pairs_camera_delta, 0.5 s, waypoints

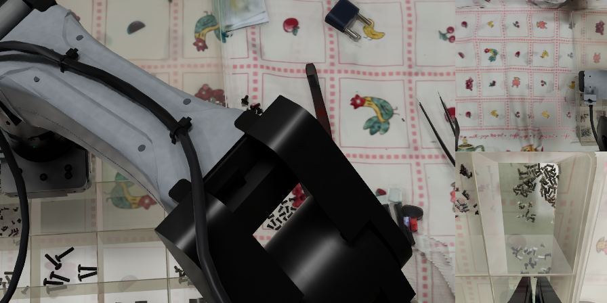R -144 11 836, -1 33 94, -7 -94 33, 7. L -338 -49 585, -3 -11 99, 100 -3 3, 98. Camera 825, 0 -35 -94

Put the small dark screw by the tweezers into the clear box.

R: position x=+48 y=-17 z=-49 rotation rx=+2.9 ry=-6.3 rz=-7.3 grip=+7 | L: position x=+0 y=+0 z=+0 rotation rx=+0.1 ry=+0.0 rz=+0.0
